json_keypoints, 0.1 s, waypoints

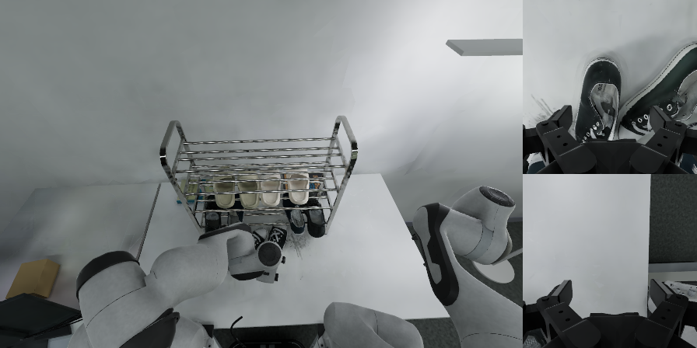R 225 -540 357, 0 3 -100, -100 2 0, 85. L 287 -15 143, 32 1 -95, 16 99 6, 85. Camera -81 -4 1135, 65 1 -76, -1 -100 -2
{"right": {"points": [225.4, -543.7, 477.2, 277.6, -541.0, 357.1, 172.6, -539.3, 357.4]}, "left": {"points": [249.5, -16.3, 256.8, 295.8, 36.4, 146.2, 279.2, -67.0, 139.7]}}

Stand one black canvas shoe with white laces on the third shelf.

{"right": {"points": [226.0, -543.6, 477.4, 278.2, -541.1, 357.3, 173.2, -539.5, 357.6]}, "left": {"points": [254.0, -15.9, 241.8, 302.6, 30.9, 129.5, 281.3, -71.8, 126.5]}}
